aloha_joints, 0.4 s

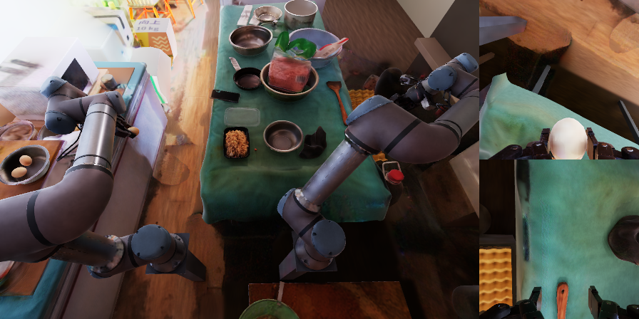R joints 36 -57 63 -81 -71 -56, 568 -704 582, 13 38 -92, -4 93 37, 56. L joints 107 -92 104 -100 -117 81, 437 448 636, 11 -45 -89, 90 42 -10, 43. Camera -194 -15 1405, 53 1 -85, -1 -100 -2
[1.863, -1.610, 1.818, -1.748, -2.037, 1.421, 0.49, 0.637, -0.996, 1.092, -1.421, -1.241, -0.980, 0.64]

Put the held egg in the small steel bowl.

[2.069, -1.494, 1.633, -1.661, -1.819, 1.476, 0.28, 0.607, -0.749, 0.942, -1.722, -1.342, -0.979, 0.64]
